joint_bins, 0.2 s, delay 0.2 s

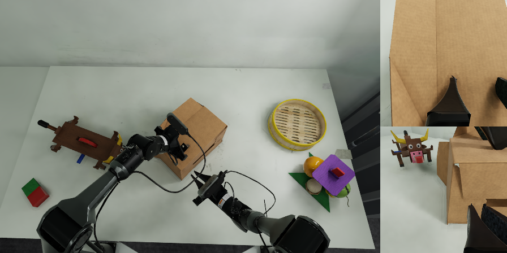R joints 46 99 -19 -1 -57 1, 262 -23 95, 65 69 -31, 73 -69 0, 11. L joints -32 98 -77 -12 38 23, 371 31 157, 40 -42 -82, -73 -68 -1, 54. Camera 62 -21 943, 42 2 -91, 2 -100 -2

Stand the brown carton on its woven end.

129 108 121 152 166 98 154 129 128 120 128 136 127 138
